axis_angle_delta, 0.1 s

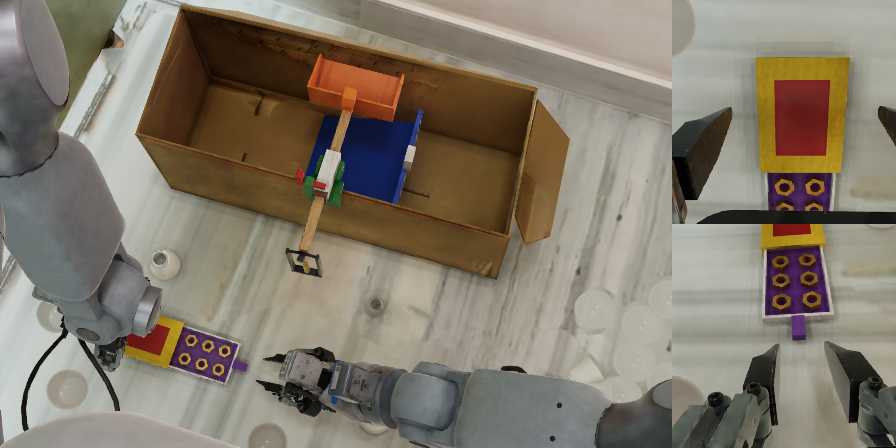R 215 126 46, -1 77 -64, 100 1 0, 31. L 213 339 60, 0 17 -98, 100 1 0, 91. Camera 110 -14 1211, 29 9 -95, 30 -95 0

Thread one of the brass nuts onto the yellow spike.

right position: 0.0 0.0 0.0; rotation: -0.26 -0.79 0.56 0.2; gripper: 3.2
left position: 0.0 0.2 0.1; rotation: 0.08 -0.23 0.97 0.4; gripper: 9.2
